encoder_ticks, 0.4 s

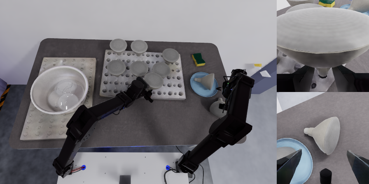R joints -31 113 106 -72 14 78, 340 -556 146, 1 -29 -96, -93 34 -12, 89. L joints -44 128 91 6 5 3, 434 -138 89, 54 -66 -52, -76 -64 2, 33. Camera 2 -2 925, 44 -7 -90, -2 -100 7
1697,3330,3258,1226,2206,2941,89,1549,3504,3087,2114,2108,2078,33

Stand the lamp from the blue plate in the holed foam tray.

1691,3340,3245,1242,2215,2939,90,1546,3527,3097,2120,2103,2081,0
